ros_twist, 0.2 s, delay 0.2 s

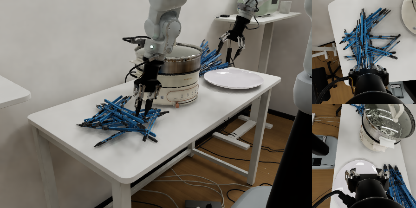R 493 -266 156, 20 32 -93, 98 -3 20, 88. L 456 355 83, 10 20 -97, -21 -95 -22, 31. Camera -132 948 483, 61 -69 -40, -75 -66 0

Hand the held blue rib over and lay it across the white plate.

right_twist: {linear: {x: 0.000, y: 0.000, z: 0.000}, angular: {x: 0.00, y: 0.00, z: 0.00}}
right_gripper: {position: 0.088}
left_twist: {linear: {x: -0.001, y: 0.000, z: -0.002}, angular: {x: 0.00, y: 0.00, z: 0.00}}
left_gripper: {position: 0.031}
